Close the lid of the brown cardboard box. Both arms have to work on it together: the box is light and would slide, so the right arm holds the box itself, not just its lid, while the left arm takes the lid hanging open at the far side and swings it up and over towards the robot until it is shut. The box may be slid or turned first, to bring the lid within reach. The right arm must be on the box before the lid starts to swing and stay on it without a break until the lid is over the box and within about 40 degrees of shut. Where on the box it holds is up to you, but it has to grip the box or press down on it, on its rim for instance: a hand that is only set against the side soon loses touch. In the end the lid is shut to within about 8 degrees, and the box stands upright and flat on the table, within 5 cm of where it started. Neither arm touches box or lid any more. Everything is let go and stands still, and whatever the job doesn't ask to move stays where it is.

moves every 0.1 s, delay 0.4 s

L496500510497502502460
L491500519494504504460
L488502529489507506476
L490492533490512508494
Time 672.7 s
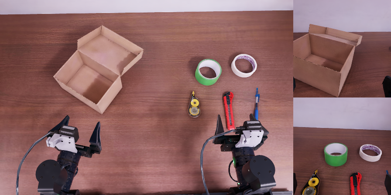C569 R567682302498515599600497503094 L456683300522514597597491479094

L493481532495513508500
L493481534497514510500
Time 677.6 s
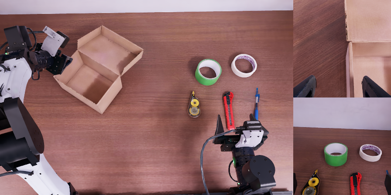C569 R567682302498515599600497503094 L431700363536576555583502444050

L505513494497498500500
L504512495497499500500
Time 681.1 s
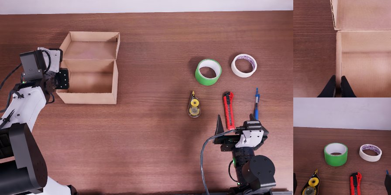C569 R567682302498515599600497503094 L427705348501580560600499499005

L497498498
L498498497
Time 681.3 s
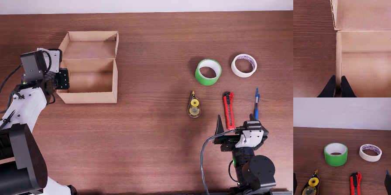C569 R567682302498515599600497503094 L427705348500579561600499501005

L497498497
L497498497
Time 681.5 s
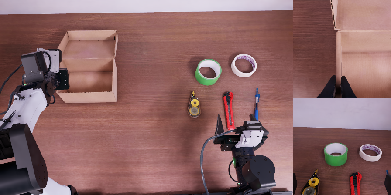C569 R567682302498515599600497503094 L427706349499578562600500502005

L498498497
L498498497
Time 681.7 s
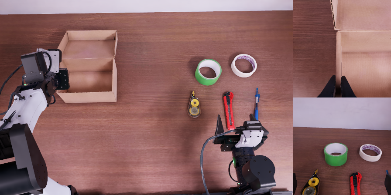C569 R567682302498515599600497503094 L427706349499578562600500502005

L498498498
L499498498
L499498499
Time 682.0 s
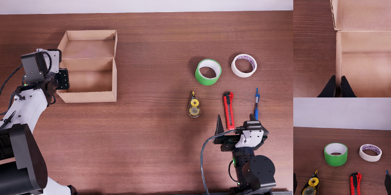C569 R567682302498515599600497503094 L427706349499578563600500503005

L499498499
L500498500
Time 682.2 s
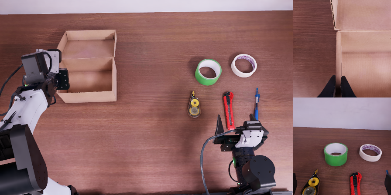C569 R567682302498515599600497503094 L426706349498578563600500504005

L500498500
L500498500
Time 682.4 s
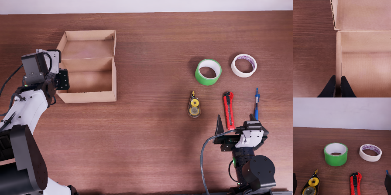C569 R567682302498515599600497503094 L426706348497578563600500504005

L500498500
L500498501
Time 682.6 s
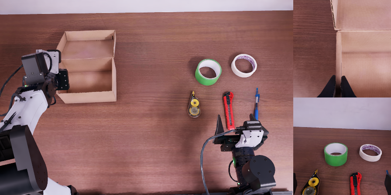C569 R567682302498515599600497503094 L426706348497578562600501504005

L500498501
L500498501
R492498501501498497460 L500498501501501500540
R484496503501497494460 L500498501501501500540
R474493505502495489460 L501495501501500500540
R471494506502497484460 L501493501500500499540
R470492507503498481460 L499481501500500499540
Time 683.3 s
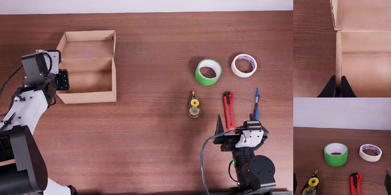C569 R567682302497515599600497503083 L426706348497578562600501504012

R472492508504500480476 L497469504502500500522
R474491508505500480494 L493458512504498493507
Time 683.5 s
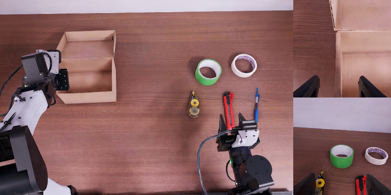C569 R562681303491514599599495509049 L426705348497578562600501504047

R472488508505499480500 L491454516505497487500
R469485509506498480500 L490462517504496479500
